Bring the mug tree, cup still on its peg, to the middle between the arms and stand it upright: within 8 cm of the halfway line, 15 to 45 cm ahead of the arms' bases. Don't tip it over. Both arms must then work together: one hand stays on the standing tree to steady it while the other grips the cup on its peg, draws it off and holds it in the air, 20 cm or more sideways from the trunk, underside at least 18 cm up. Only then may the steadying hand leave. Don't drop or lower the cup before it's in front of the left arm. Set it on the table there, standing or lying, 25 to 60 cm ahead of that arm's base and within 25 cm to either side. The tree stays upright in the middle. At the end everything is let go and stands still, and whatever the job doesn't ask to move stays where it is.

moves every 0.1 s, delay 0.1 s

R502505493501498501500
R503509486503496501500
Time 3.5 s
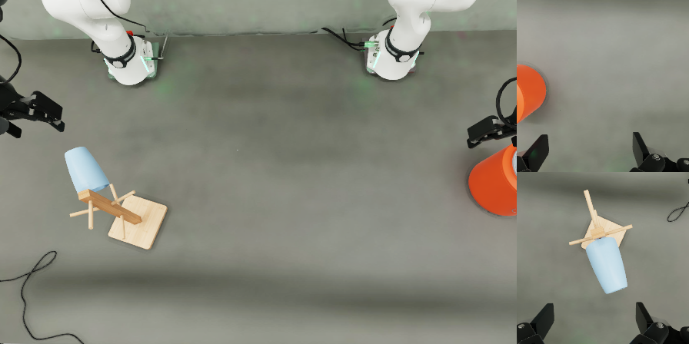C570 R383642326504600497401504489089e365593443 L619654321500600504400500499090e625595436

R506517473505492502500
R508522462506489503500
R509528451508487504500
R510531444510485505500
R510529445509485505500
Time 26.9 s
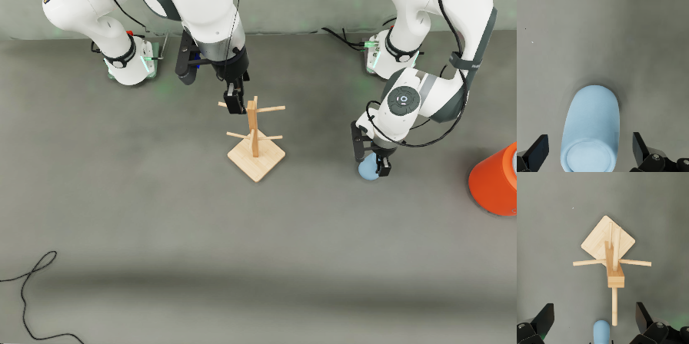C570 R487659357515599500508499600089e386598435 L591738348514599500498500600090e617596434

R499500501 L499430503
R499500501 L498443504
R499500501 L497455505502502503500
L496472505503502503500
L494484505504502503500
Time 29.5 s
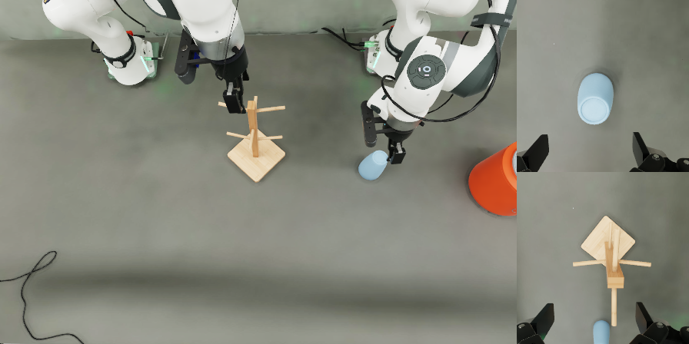C570 R487659357515599500508499600089e385598435 L591716348513599501499499600089e622593447

done
